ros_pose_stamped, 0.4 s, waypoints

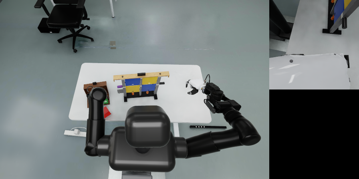R 400 -324 278, -3 50 -87, 98 18 7, 37, tips -54 108 197, -55 181 186, -64 128 153, -84 130 144, -104 131 134. L 408 335 66, 3 -40 -91, 76 61 -24, 60, tips 39 112 194, 41 193 191, 56 130 159, 76 134 150, 96 137 141. Camera -93 30 1190, 47 2 -88, 3 -100 -1
right_pose: {position: {x: 0.4002, y: -0.3236, z: 0.2783}, orientation: {x: -0.611, y: -0.749, z: -0.190, w: 0.173}}
right_gripper: {position: 0.0375}
right_thumb: {thumb_x: -0.0536, thumb_y: 0.1084, thumb_z: 0.1967}
right_index: {index_x: -0.0550, index_y: 0.1812, index_z: 0.1862}
right_middle: {middle_x: -0.0635, middle_y: 0.1283, middle_z: 0.1526}
right_ring: {ring_x: -0.0840, ring_y: 0.1305, ring_z: 0.1443}
right_little: {little_x: -0.1035, little_y: 0.1309, little_z: 0.1339}
left_pose: {position: {x: 0.4079, y: 0.3345, z: 0.0659}, orientation: {x: 0.406, y: 0.890, z: -0.181, w: 0.102}}
left_gripper: {position: 0.0595}
left_thumb: {thumb_x: 0.0389, thumb_y: 0.1117, thumb_z: 0.1942}
left_index: {index_x: 0.0407, index_y: 0.1929, index_z: 0.1910}
left_middle: {middle_x: 0.0556, middle_y: 0.1304, middle_z: 0.1590}
left_ring: {ring_x: 0.0757, ring_y: 0.1343, ring_z: 0.1501}
left_little: {little_x: 0.0956, little_y: 0.1375, little_z: 0.1410}

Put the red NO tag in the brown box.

right_pose: {position: {x: 0.4003, y: -0.3235, z: 0.2783}, orientation: {x: -0.611, y: -0.749, z: -0.190, w: 0.173}}
right_gripper: {position: 0.0419}
right_thumb: {thumb_x: -0.0537, thumb_y: 0.1090, thumb_z: 0.1967}
right_index: {index_x: -0.0551, index_y: 0.1806, index_z: 0.1863}
left_pose: {position: {x: 0.4100, y: 0.3545, z: 0.0566}, orientation: {x: 0.497, y: 0.860, z: -0.112, w: 0.034}}
left_gripper: {position: 0.0148}
left_index: {index_x: 0.0407, index_y: 0.1928, index_z: 0.1910}
